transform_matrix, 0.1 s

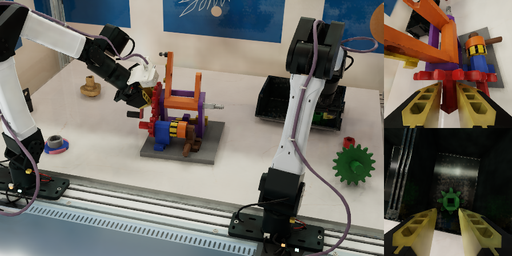R 479 -354 43, 47 8 -88, 12 -99 -3, 37. L 300 86 121, 34 -65 -68, -92 -7 -39, 22. Camera -816 -344 756, 82 23 -52, 27 -96 0
right matrix: 0.876 0.118 0.467 0.479 0.092 -0.993 0.078 -0.354 0.473 -0.025 -0.881 0.043; gripper: 0.037
left matrix: -0.207 -0.918 0.338 0.300 -0.757 -0.069 -0.650 0.086 0.620 -0.390 -0.681 0.121; gripper: 0.022

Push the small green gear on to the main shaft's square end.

right matrix: 0.866 0.109 0.489 0.489 0.094 -0.994 0.055 -0.359 0.492 -0.002 -0.871 0.050; gripper: 0.038
left gripper: 0.000
